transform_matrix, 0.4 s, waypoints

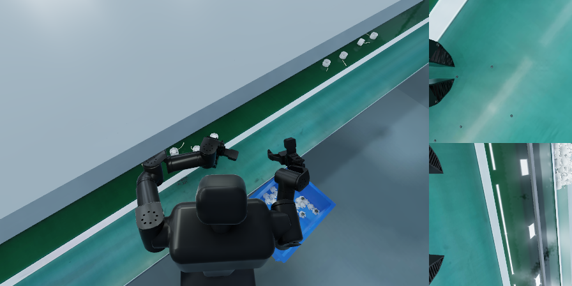R 479 -343 148, 80 20 -57, 27 -96 4, 94. L 446 -4 35, 0 0 -100, -94 35 -1, 15. Camera -186 39 1308, 52 -3 -85, -5 -100 1
right matrix: 0.538 0.268 0.800 0.479 0.183 -0.963 0.199 -0.343 0.823 0.039 -0.567 0.148; gripper: 0.094
left matrix: -0.346 -0.938 0.005 0.446 -0.938 0.346 -0.002 -0.004 0.001 -0.005 -1.000 0.035; gripper: 0.015

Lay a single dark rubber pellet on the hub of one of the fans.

left matrix: -0.348 -0.938 0.004 0.437 -0.938 0.348 -0.003 -0.008 0.002 -0.005 -1.000 0.021
